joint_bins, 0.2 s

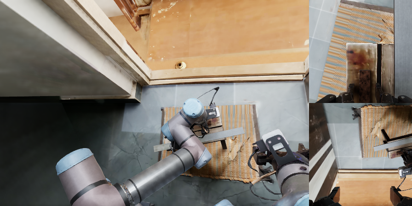R joints 45 -128 111 -94 -70 -40, 371 -333 688, 49 0 -87, 1 100 1, 88. L joints 43 -64 103 -130 -91 -151, 502 -64 300, 0 -1 -100, -97 -26 1, 40. Camera 292 -207 1380, 27 35 -90, 10 -94 -34

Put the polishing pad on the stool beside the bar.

128 128 128 128 128 128 255 128 123 125 135 128 128 116
